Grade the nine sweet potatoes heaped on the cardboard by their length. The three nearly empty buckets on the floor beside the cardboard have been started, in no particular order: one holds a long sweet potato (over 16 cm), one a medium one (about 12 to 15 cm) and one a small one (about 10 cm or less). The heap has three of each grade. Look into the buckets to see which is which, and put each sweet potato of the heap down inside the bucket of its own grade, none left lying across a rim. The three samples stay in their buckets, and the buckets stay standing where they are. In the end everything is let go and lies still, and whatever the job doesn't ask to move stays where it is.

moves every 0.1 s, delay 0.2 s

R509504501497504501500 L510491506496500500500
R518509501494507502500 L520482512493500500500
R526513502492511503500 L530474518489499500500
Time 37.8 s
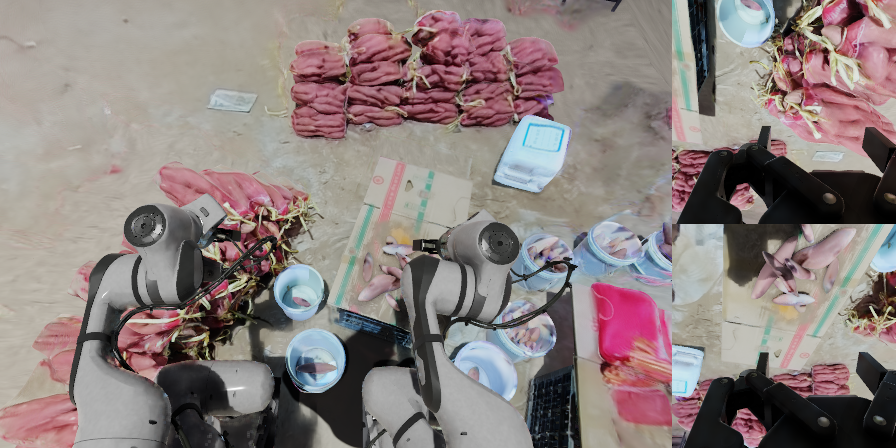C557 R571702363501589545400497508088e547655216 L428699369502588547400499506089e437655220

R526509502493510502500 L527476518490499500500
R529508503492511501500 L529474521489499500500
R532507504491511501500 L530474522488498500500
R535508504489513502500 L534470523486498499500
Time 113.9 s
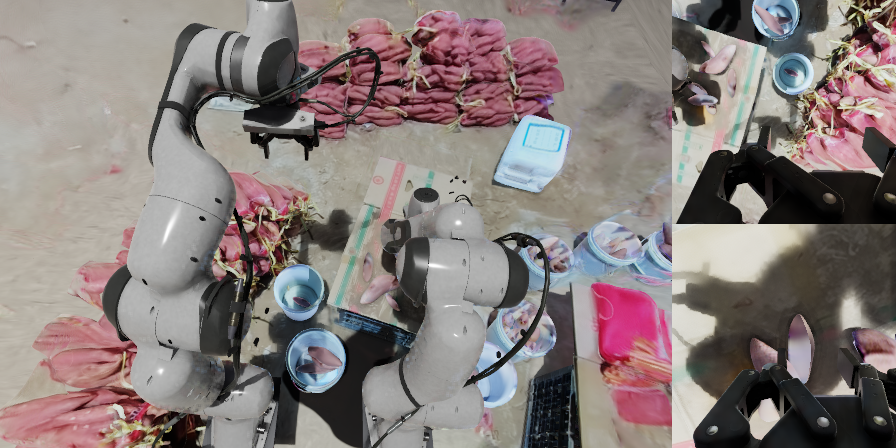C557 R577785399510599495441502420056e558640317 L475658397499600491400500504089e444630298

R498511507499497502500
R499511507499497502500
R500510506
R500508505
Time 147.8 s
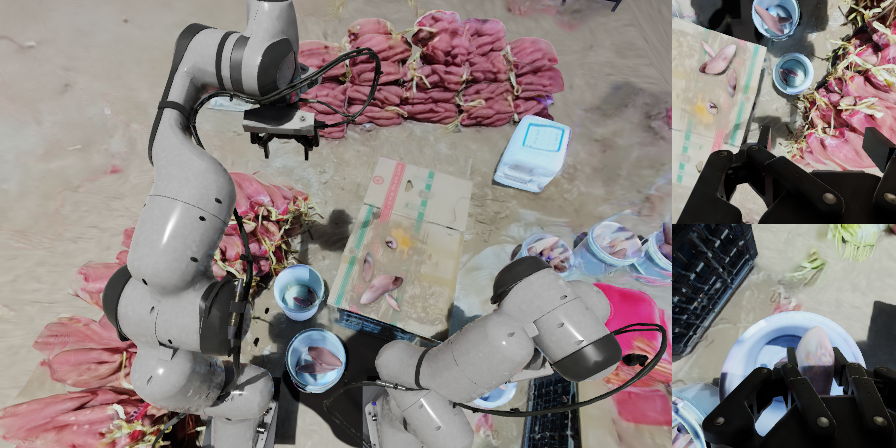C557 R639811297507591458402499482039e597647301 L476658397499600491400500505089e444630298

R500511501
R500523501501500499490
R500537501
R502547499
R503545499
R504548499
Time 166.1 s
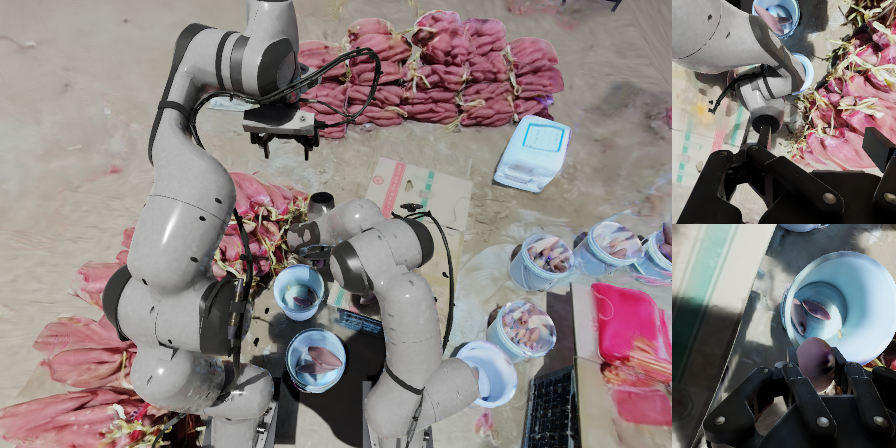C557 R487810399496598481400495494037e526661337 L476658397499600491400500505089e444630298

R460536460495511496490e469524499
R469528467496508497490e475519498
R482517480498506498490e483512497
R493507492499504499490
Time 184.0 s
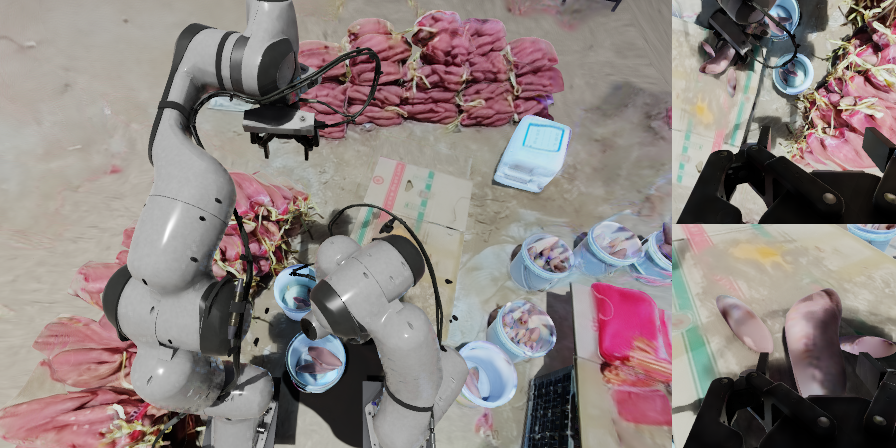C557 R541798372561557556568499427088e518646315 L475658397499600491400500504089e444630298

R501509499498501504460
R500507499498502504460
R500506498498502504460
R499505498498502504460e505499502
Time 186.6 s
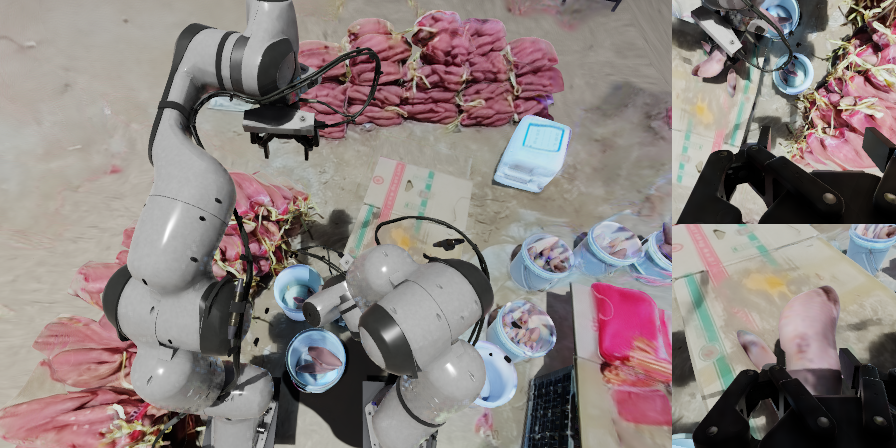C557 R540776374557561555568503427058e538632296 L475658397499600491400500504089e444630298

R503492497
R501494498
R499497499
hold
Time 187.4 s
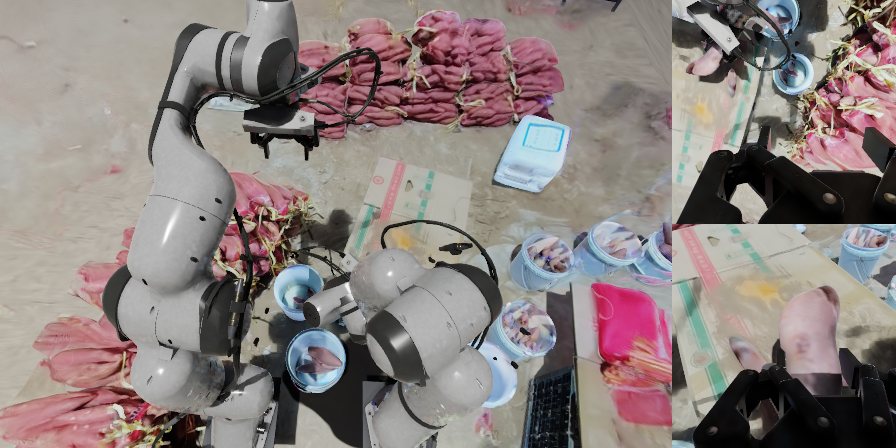C557 R542773372559559554567500426058e541631294 L475658397499600491400500504089e444630298

hold
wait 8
R499500502
hold
hold
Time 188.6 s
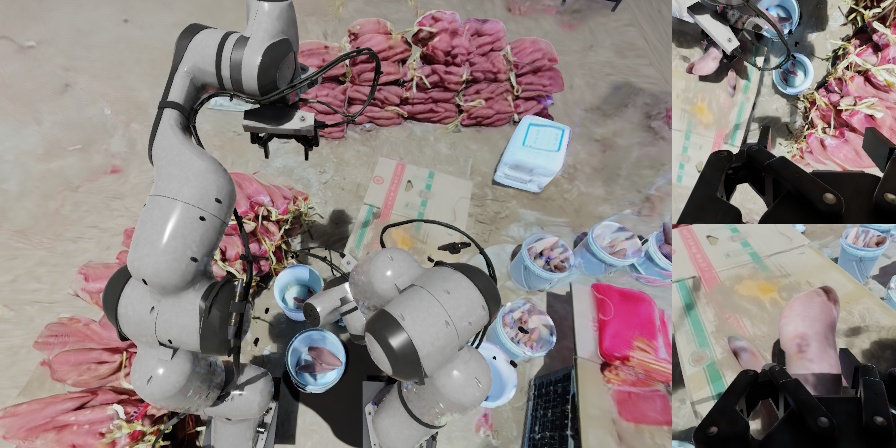C557 R542774373560559554567500426058e540631294 L475658397499600491400500504089e444630298

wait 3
R500500499e501500499
R500501496498501500490e501500499
R500503493496501500490e501500499
R500504488493502499490e501499498
R500506483490503499490e501499498
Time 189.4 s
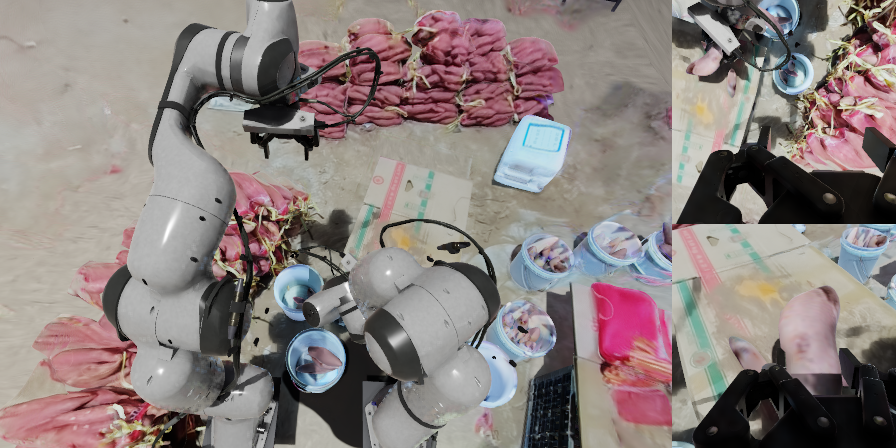C557 R542774373560559554567500426058e540631294 L475658397499600491400500504089e444630298

R499508478487503499490e502499497
R497509475485503499490e502499496
R495510471482503500490e503499496
R492511467480503502490e503498495
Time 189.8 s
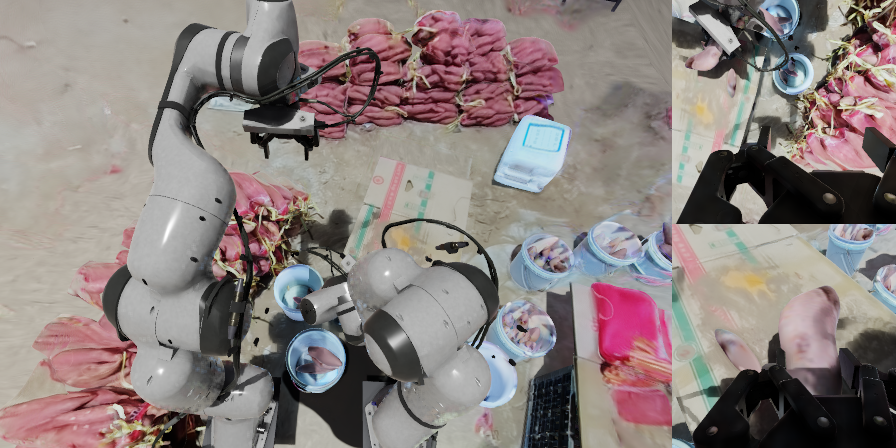C557 R543775368563562547563494423058e540631294 L475658397499600491400500504089e444630298

R488512465479503503490e504498494
R485511463478502505490e504498493
R481511461477502506490e504498492
R477510459476501508490e505497491
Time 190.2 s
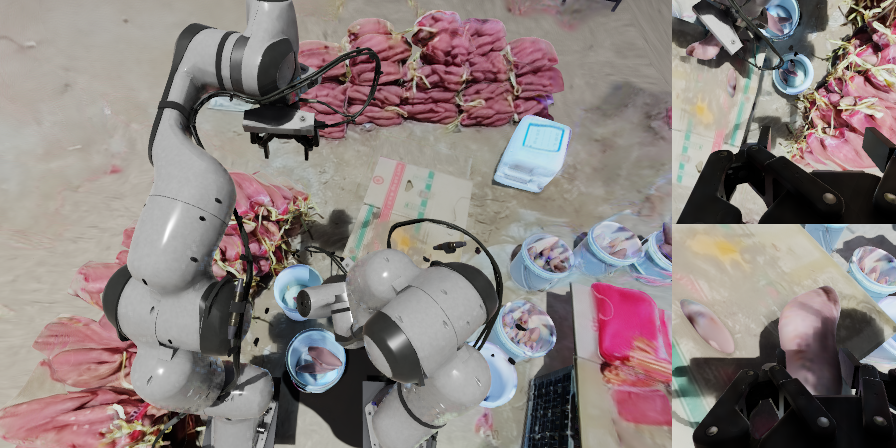C557 R542779358565570530558480421058e539631294 L475658397499600491400500504089e444630298

R474508458475501510490e506497490
R470507458475500512490e507497489
R467505458476500514490e507497489
R464504459477499516490e508497488
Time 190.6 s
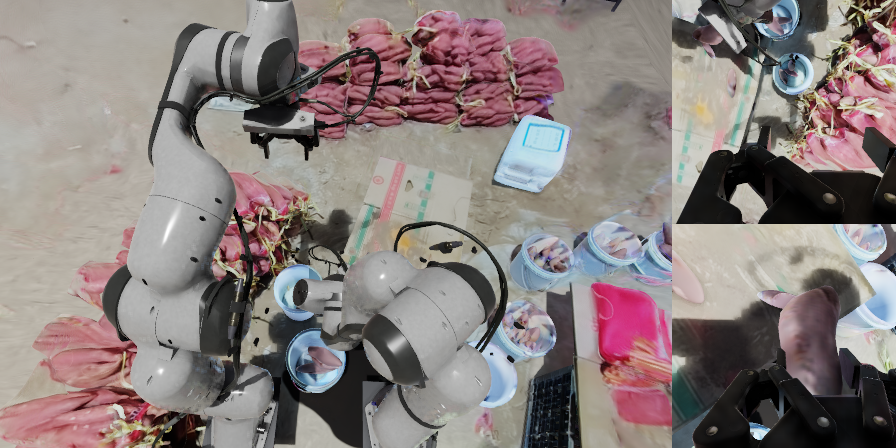C557 R536783346562578509556465425058e539631294 L475658397499600491400500504089e444630298

R461503460478499519490e508496488
R458502462479498520490e508497488
R457500464481498522490e508497488
R456498466483498523490e509497488
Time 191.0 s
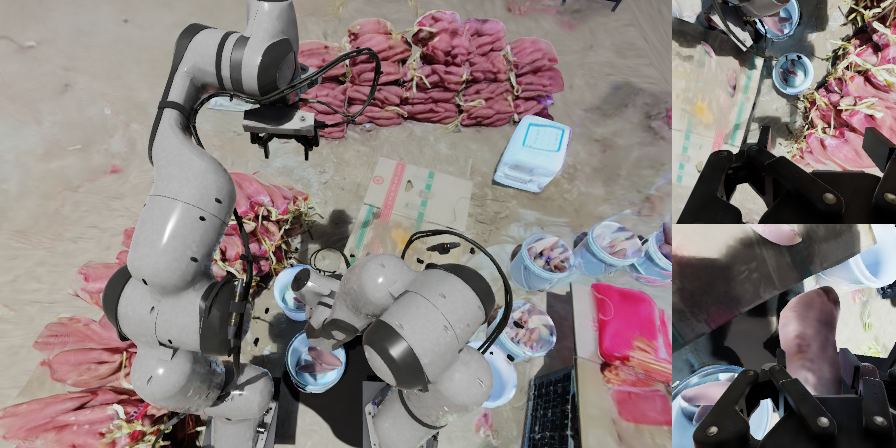C557 R527786334550586487559456432058e539631292 L475658397499600491400500504089e444630298

R455497469485498524490e509497488
R455495472487497525490e509497488
R455494475489497526490e509497488
R456493478491498526490e509497488
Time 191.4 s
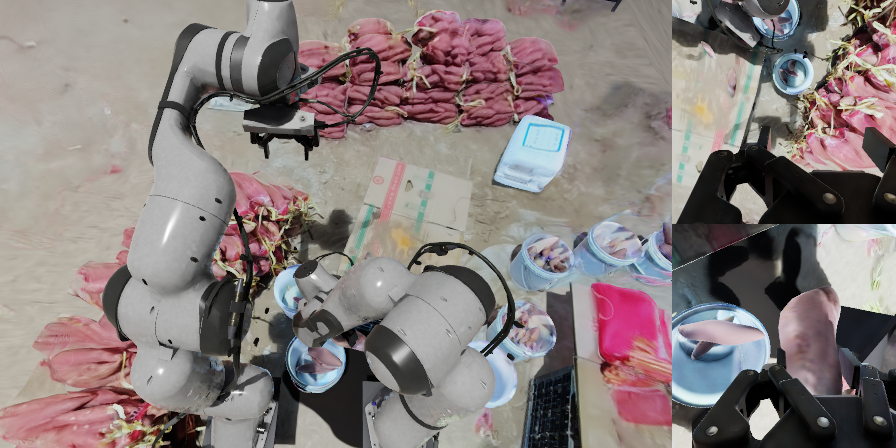C557 R512786323528591468568458441058e539630291 L475658397499600491400500504089e444630298

R458492481493498525490e509497488
R461491484495498524490e509497488
R464491488497499523490e510497488
R467490490499499522490e510497488
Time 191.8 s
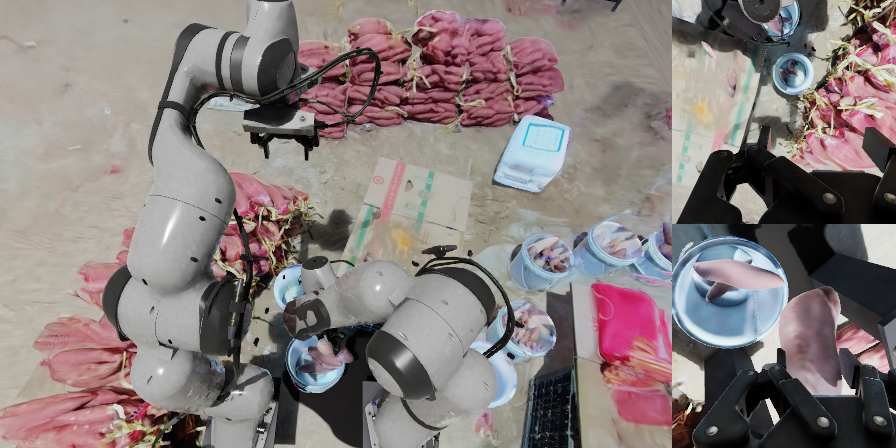C557 R500785318509591459576467444058e539630290 L475658397499600491400500504089e444630298

R470490493501499521490e510497488
R473490494502499519490e510497488
R476491495503500517490e510497488
R480491496504500515490e510497489
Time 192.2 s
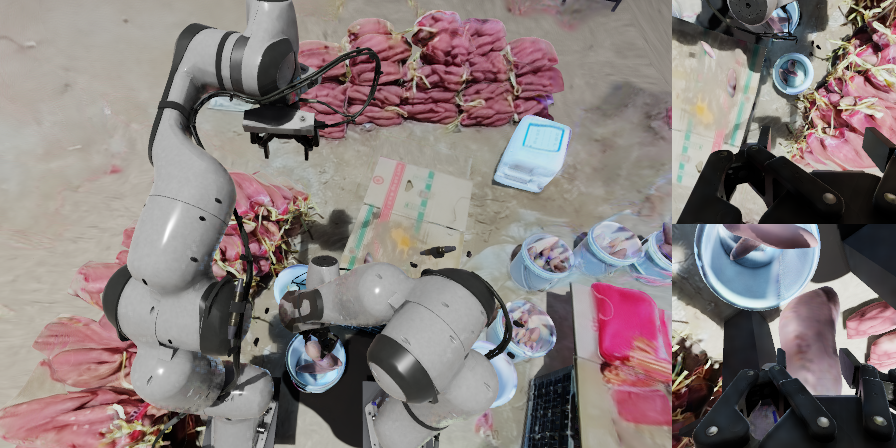C557 R490784316490589455581481444058e539630289 L475658397499600491400500504089e444630298

R484492497504500513490e510497489
R488492498504500511490e510497489
R492493498504500509490e510497490
R496494499504500507490e510497491
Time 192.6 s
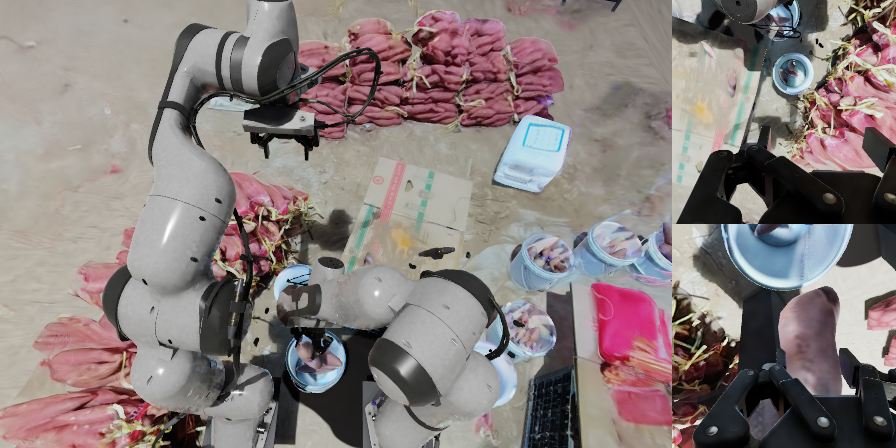C557 R483782315478587456582492443058e539630288 L475658397499600491400500504089e444630298

R499495499504499505490e510498491
R501496498504499503490
R502496498503499503490
R502496498503500503490
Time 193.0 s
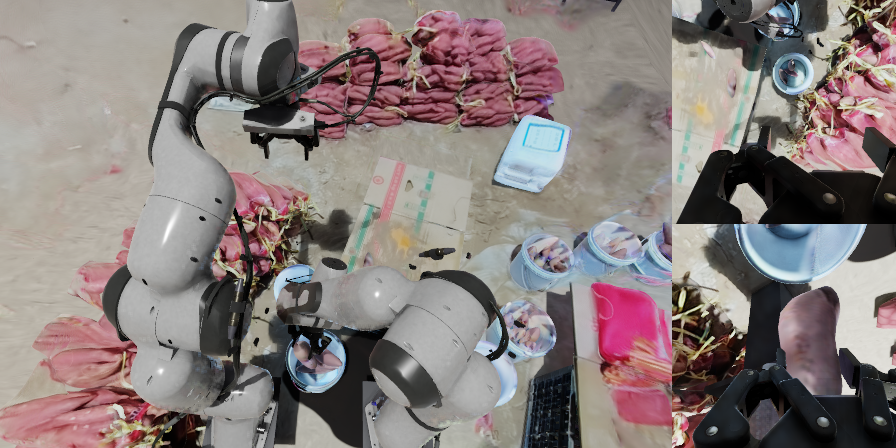C557 R481781315474586456582496443058e540630288 L475658397499600491400500504089e444630298

R502496499503500502490
R502496499503500502490
R502497499
R501498499
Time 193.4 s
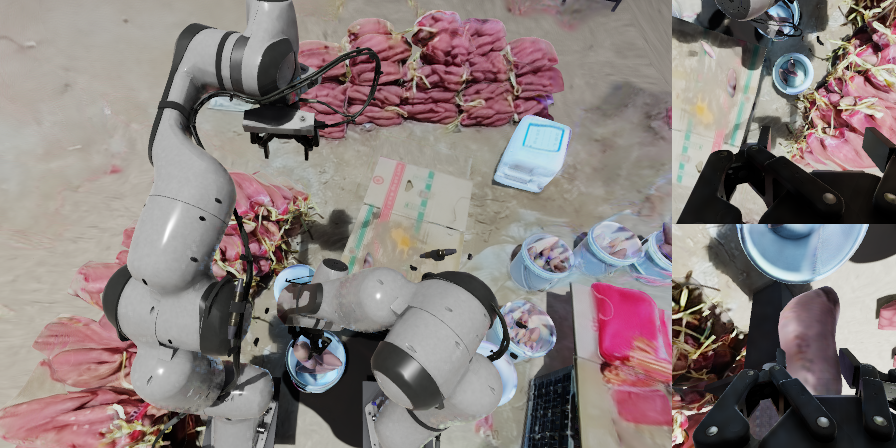C557 R481781315473586458582498443058e540630287 L475658397499600491400500504089e444630298

hold
hold
hold
R499501502
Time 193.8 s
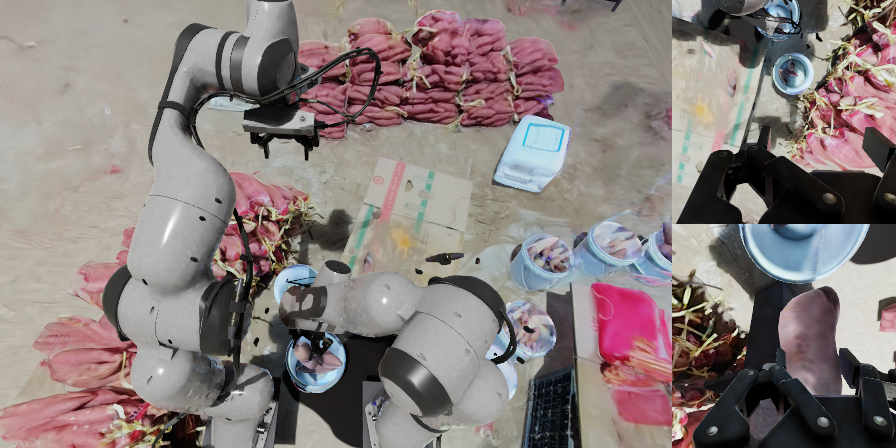C557 R481780314471587459582500443058e542629285 L475658397499600491400500504089e444630298

R499501501
R499501501
R499501501
R499501501
R499501501
R499501501
R499501501
R499501501
R499501501
R499501501
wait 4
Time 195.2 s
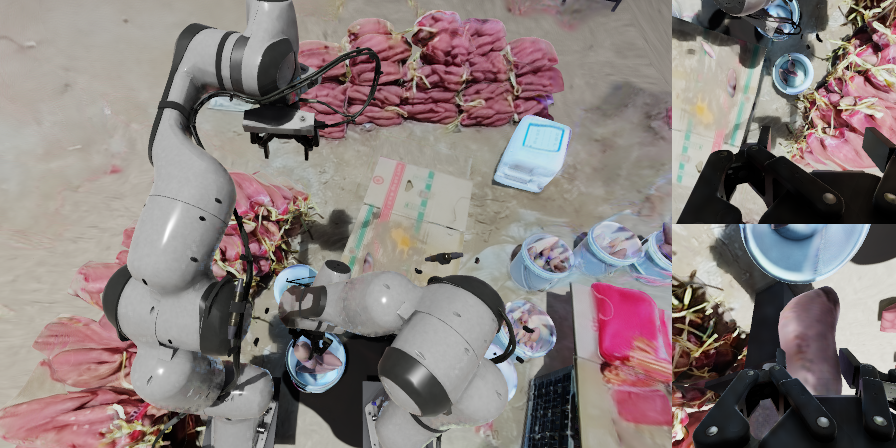C557 R481780315472587459582500443058e542629285 L475658397499600491400500504089e444630298

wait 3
R502515498501498499490
R503530497502496498490
R503538496502495498490
R503547495503494497490
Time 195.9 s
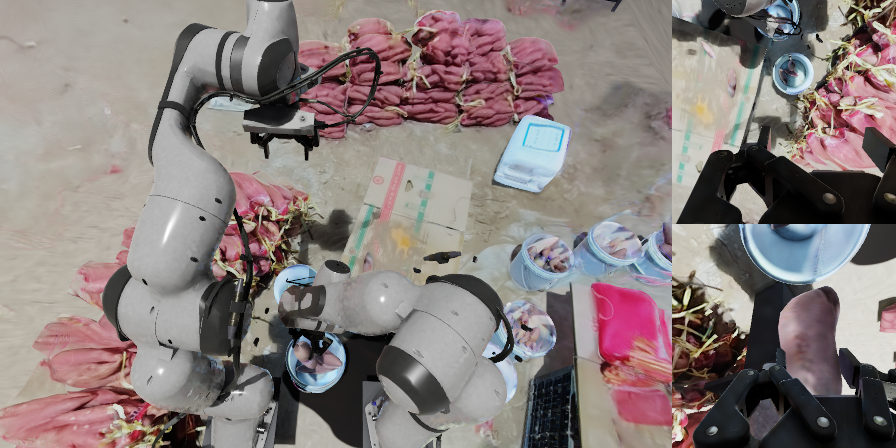C557 R481781315472587459583500444058e541630287 L475658397499600491400500504089e444630298

R503552495503493497490
R502549497503494497490
R502551497503494497490
R502553497504493497490
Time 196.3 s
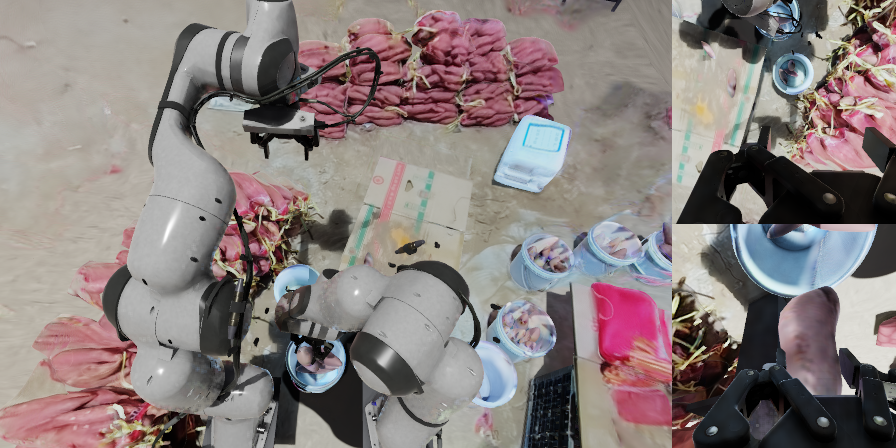C557 R483793313476588460585500448058e531633294 L475658397499600491400500504089e444630298

R502549497504494498490
R501551498502495499490e505544590
R500552499e516554601
R498543501499499503490e520549587
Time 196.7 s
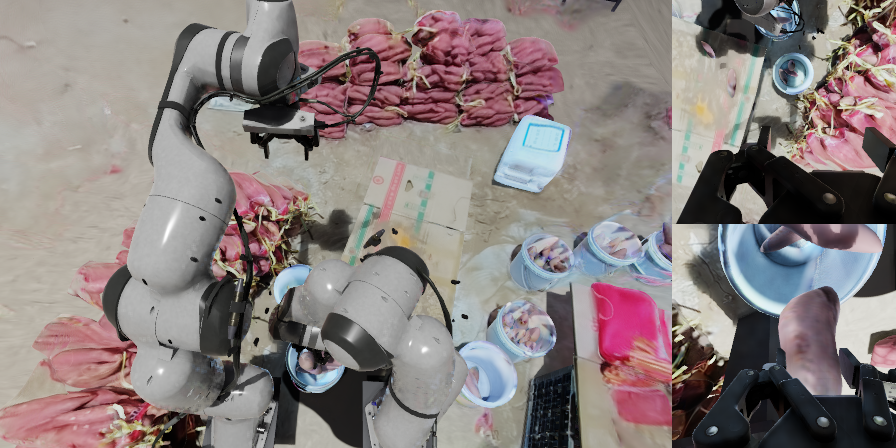C557 R484807311483591463588498453058e522642308 L475658397499600491400500504089e444630298

R495544500498501503490
R493541498498501503490
R493538497
R494527495
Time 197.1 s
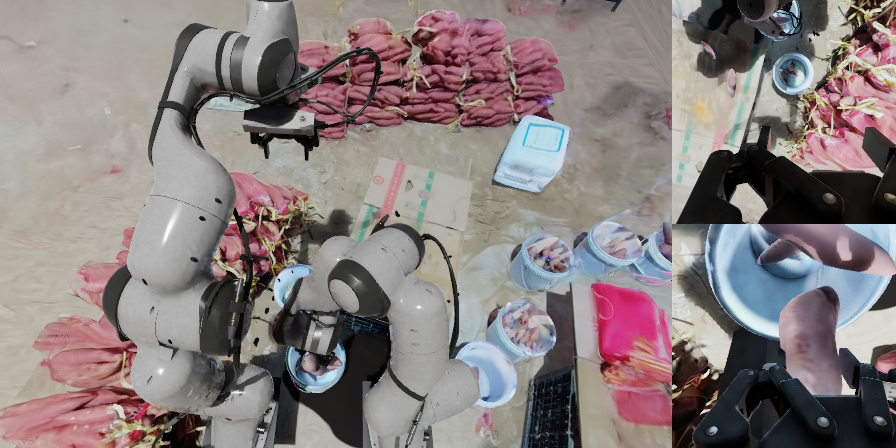C557 R485818313482591463588498453058e524652327 L475658397499600491400500504089e444630298

R496523495
R497518496
R498516497
R498514497
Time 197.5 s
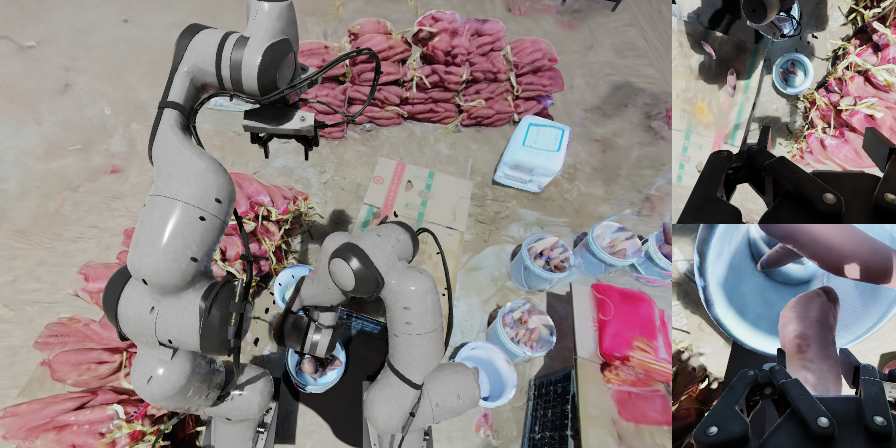C557 R484827312481591462588498452057e525664338 L475658397499600491400500504089e444630298

R499512497
R500511497e513518516
R501511498e513517515
R502511497
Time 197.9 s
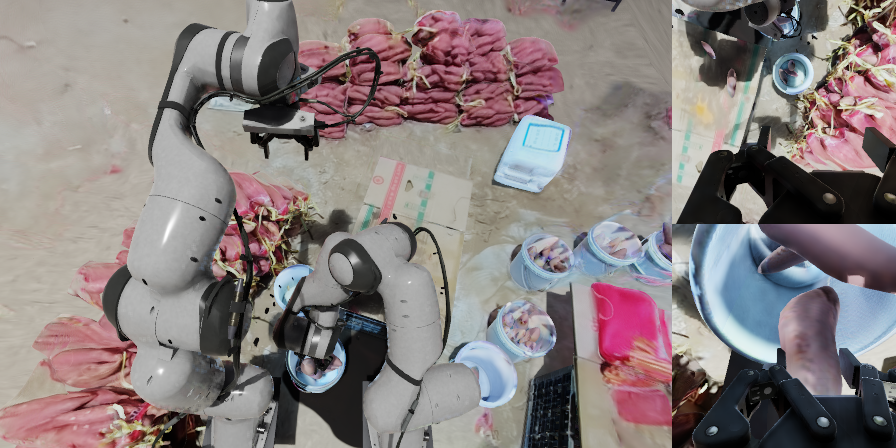C557 R483831312481591463588499453057e526669342 L475658397499600491400500504089e444630298

R504509495
R503505495
R502502496
R501500497
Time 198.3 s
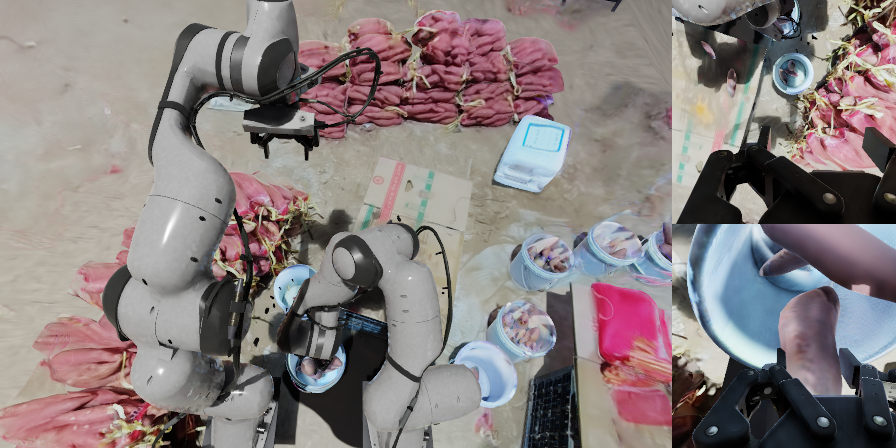C557 R483834312481591462589500454057e527672345 L475658397499600491400500504089e444630298

R502499497
R502499497
R503499497
R503499496
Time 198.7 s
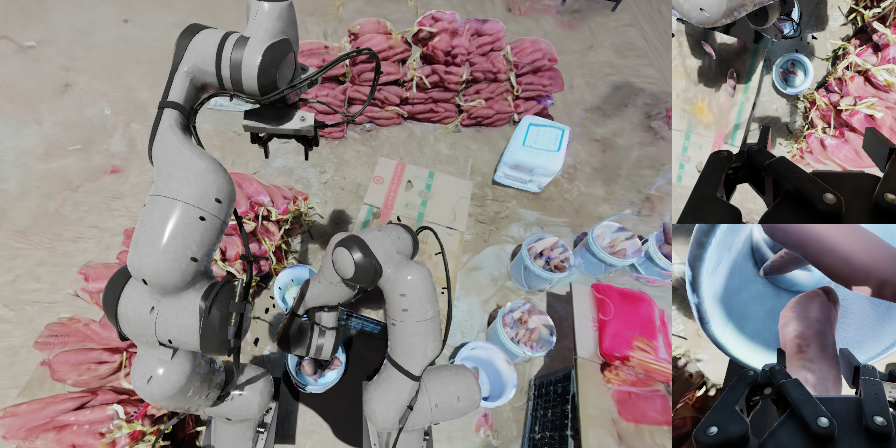C557 R483834312480591462589500454057e527673345 L475658397499600491400500504089e444630298

R503499496
R503498497
R501498498
R500498499
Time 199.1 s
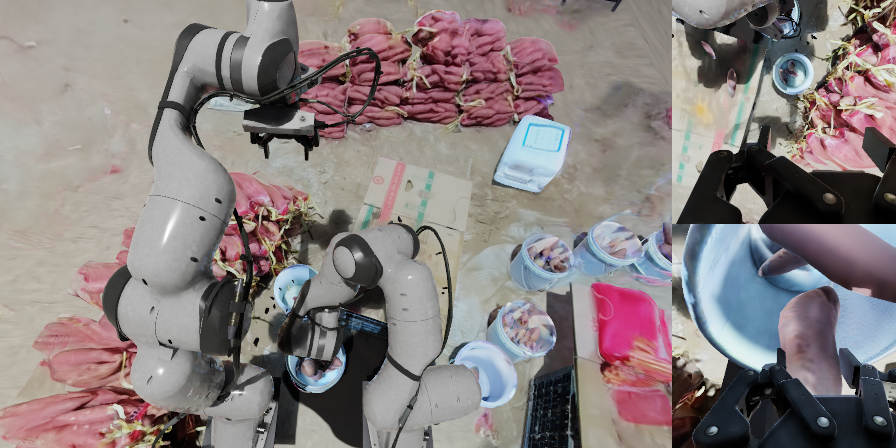C557 R484834312481591462589500454057e528674345 L475658397499600491400500504089e444630298

R498498500
R498498500
R499498501
R499499501
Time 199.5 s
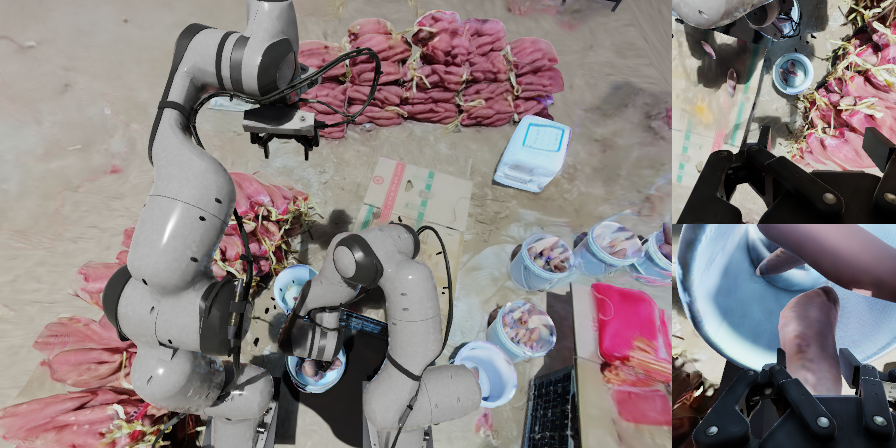C557 R484834311481591462589500454057e528674345 L475658397499600491400500504089e444630298

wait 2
R500502501
R500505501
R500508502
R500511502
R500514501
R499514501
R499516502
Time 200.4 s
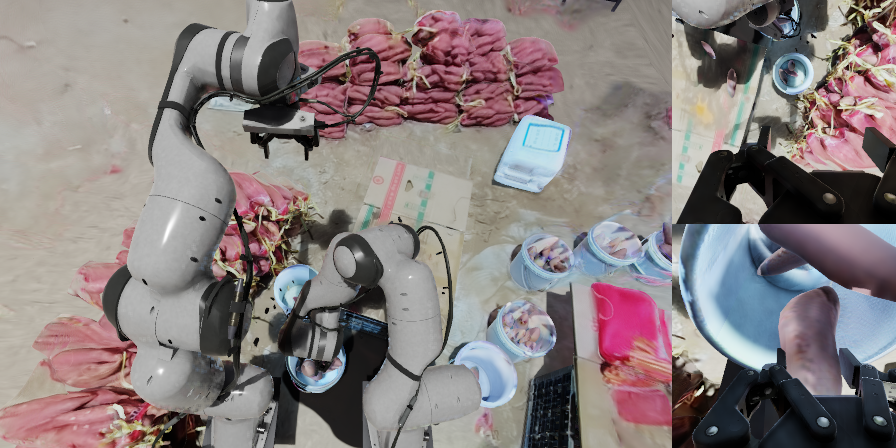C557 R484834311481591462589500454057e528674346 L475658397499600491400500504089e444630298

R499517502
R500518502
R500519502
R500520502
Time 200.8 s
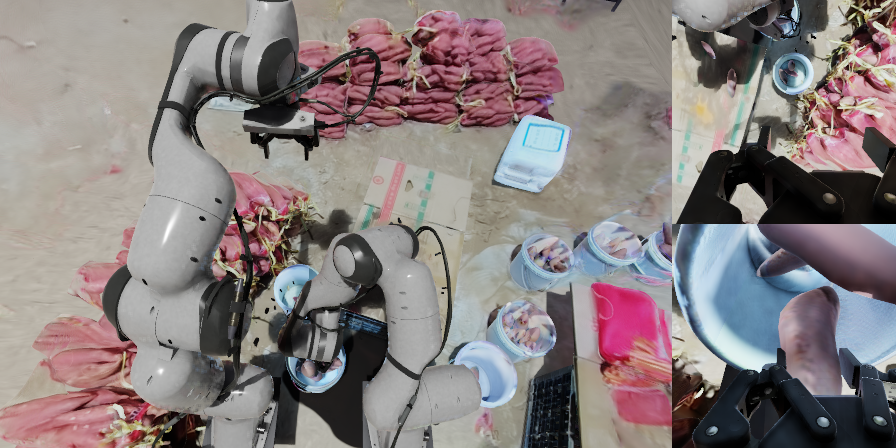C557 R484836311480591462588500453057e528676347 L475658397499600491400500504089e444630298

R500521502
R500521502
R500521501
R500521501
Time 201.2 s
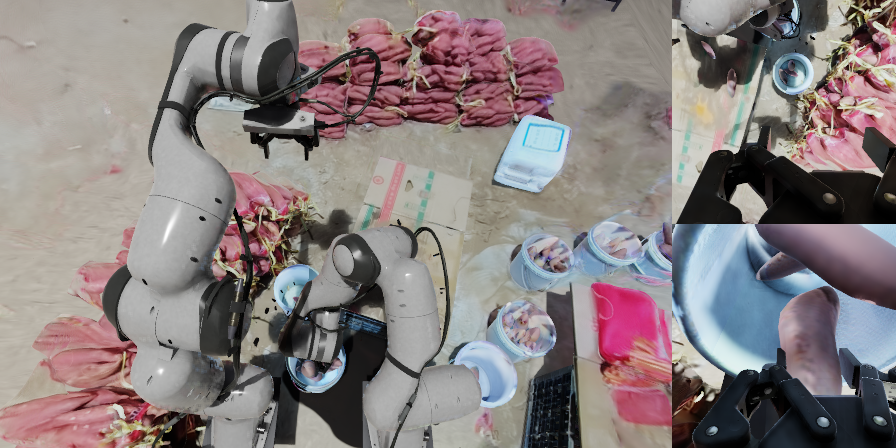C557 R484839311480591462588500453057e528679348 L475658397499600491400500504089e444630298

R501521501
R501521501
R502521501501497500490
R502521501501497500490
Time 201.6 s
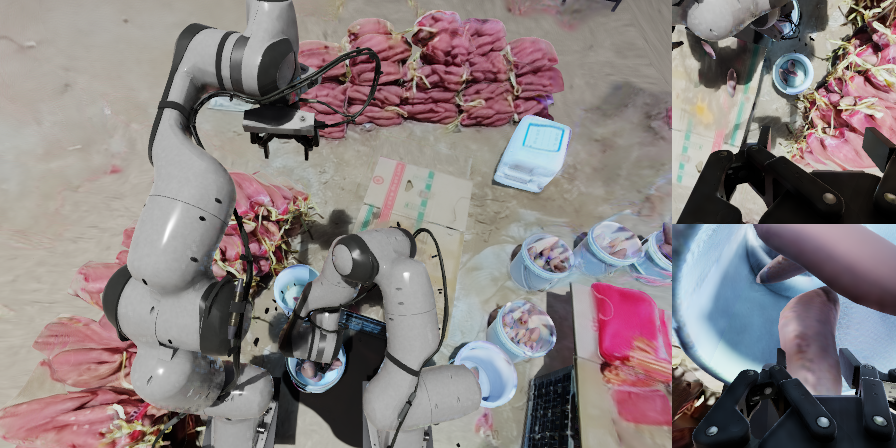C557 R483842311480590462588499452057e528682349 L475658397499600491400500504089e444630298

R502521501501497500490
R502521501500497500490
R502521501500497499490
R502522500501497499490
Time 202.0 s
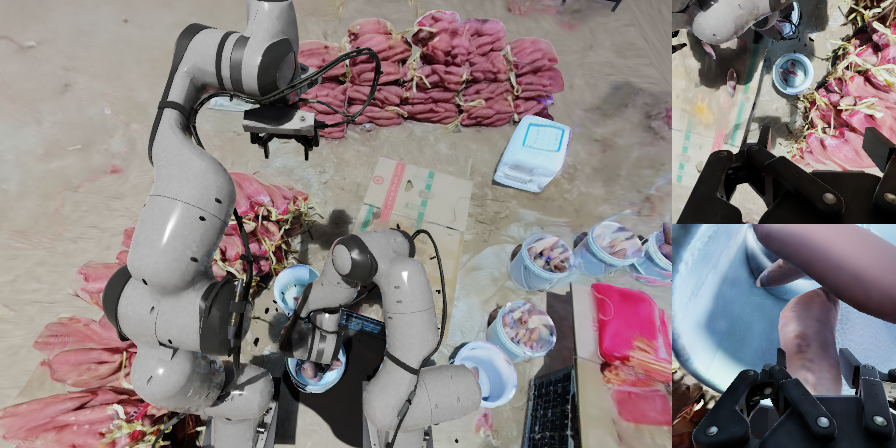C557 R483845312480590462588500452057e528686351 L475658397499600491400500504089e444630298

R502522500501496499490e496519504
R502522499501496500490e496520504
R504522498
R505522497
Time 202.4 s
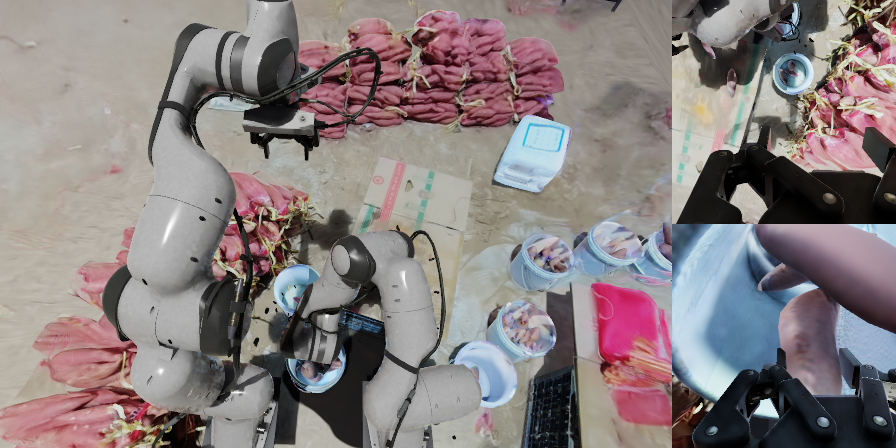C557 R483847312479590462588501453057e528689351 L475658397499600491400500504089e444630298

R504521498
R503521500
R503521500
R503522500
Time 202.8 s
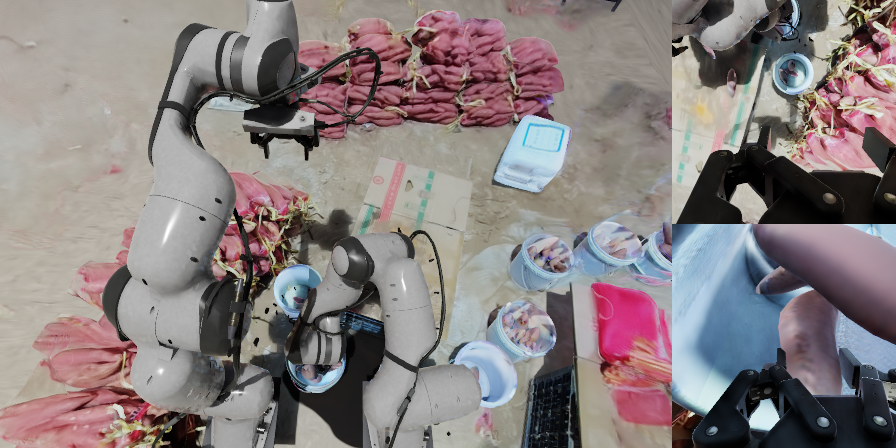C557 R483851312479590462589501454057e528692352 L475658397499600491400500504089e444630298

R503521500
R503519499
R504516499
R504513499
